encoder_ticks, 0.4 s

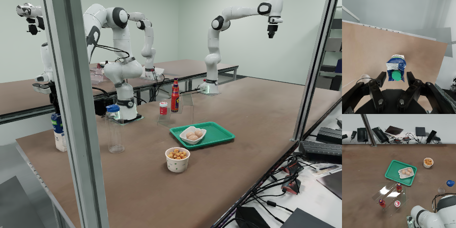R joints -44 -7 -33 -138 -5 133 7, 113 -466 184, 0 0 -100, -98 -19 0, 64. Camera 1285 -834 614, -66 66 -36, 71 71 1
1552,1970,1676,479,1995,3557,2124,64

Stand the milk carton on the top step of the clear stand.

1554,1984,1671,488,2010,3558,2104,64
